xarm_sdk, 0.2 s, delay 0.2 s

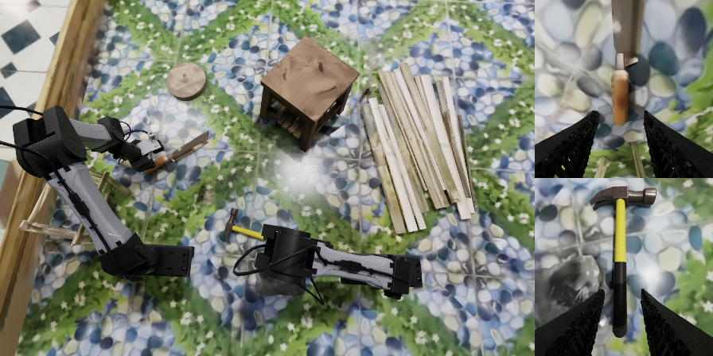R 60 -41 83, 13 46 -88, 97 -25 1, 51. L 349 484 81, 4 -9 -100, -80 -60 2, 61. Camera 81 -17 1005, 22 3 -97, 4 -100 -2
right.set_servo_cartesian([60.1, -41.0, 82.8, 179.3, -28.5, 75.7])
right.set_gripper_position(459)
left.set_servo_cartesian([348.9, 484.4, 80.6, 179.0, -5.4, -53.4])
left.set_gripper_position(548)

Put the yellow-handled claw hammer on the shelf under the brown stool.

right.set_servo_cartesian([55.0, -53.0, 82.2, 179.9, -27.6, 75.4])
right.set_gripper_position(469)
left.set_servo_cartesian([348.8, 484.5, 80.6, 179.1, -5.3, -53.4])
left.set_gripper_position(547)
